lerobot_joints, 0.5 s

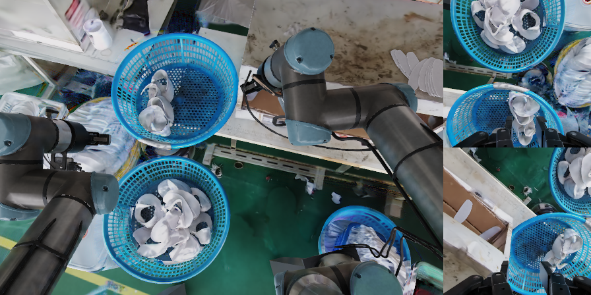R joints 84 -94 118 -138 -82 -18, 541 -196 119, 41 9 -91, -24 97 -1, 43. L joints 73 -90 125 -145 -96 1, 519 254 48, 31 -20 -93, 35 93 -9, 32. Camera 146 -13 779, 34 -7 -94, -23 -97 -1
{"right_j1.pos": 83.6, "right_j2.pos": -93.6, "right_j3.pos": 118.0, "right_j4.pos": -137.6, "right_j5.pos": -82.5, "right_j6.pos": -18.3, "right_grip.pos": 49, "left_j1.pos": 72.9, "left_j2.pos": -90.0, "left_j3.pos": 124.5, "left_j4.pos": -145.4, "left_j5.pos": -96.1, "left_j6.pos": 1.1, "left_grip.pos": 37}

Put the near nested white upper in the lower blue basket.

{"right_j1.pos": 95.4, "right_j2.pos": -64.9, "right_j3.pos": 104.4, "right_j4.pos": -149.1, "right_j5.pos": -83.7, "right_j6.pos": -16.7, "right_grip.pos": 49, "left_j1.pos": 73.0, "left_j2.pos": -57.7, "left_j3.pos": 111.6, "left_j4.pos": -159.1, "left_j5.pos": -104.0, "left_j6.pos": 12.7, "left_grip.pos": 37}
